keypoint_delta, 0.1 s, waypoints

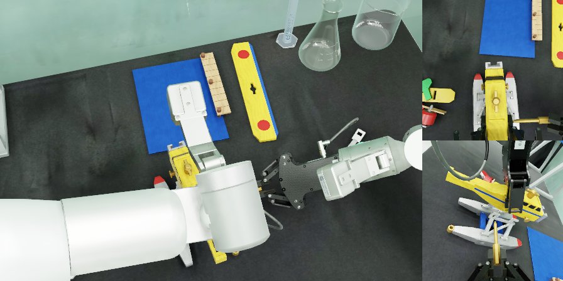R 76 744 370, -90 43 -6, -29 -50 81, 10. L -22 704 341, -18 86 47, 94 0 35, 30. Camera 821, 0 85 53, 100 0 0

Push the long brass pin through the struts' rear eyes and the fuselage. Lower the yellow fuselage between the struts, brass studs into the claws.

R500500500497495508503506491 L500505498473499491529499512
